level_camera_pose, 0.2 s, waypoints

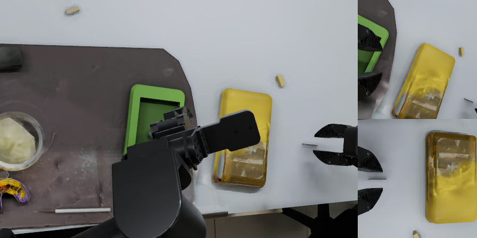R 528 803 -19, -23 97 2, 10 0 99, 26. L 234 779 9, 42 89 16, 31 2 -95, 35. Camera 858, 27 96 4, 96 -27 0
R632701245477597502510500599026 L558695252542589516531502405035

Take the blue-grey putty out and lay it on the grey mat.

R632702245478597502511500599026 L553696252542588522543502410031
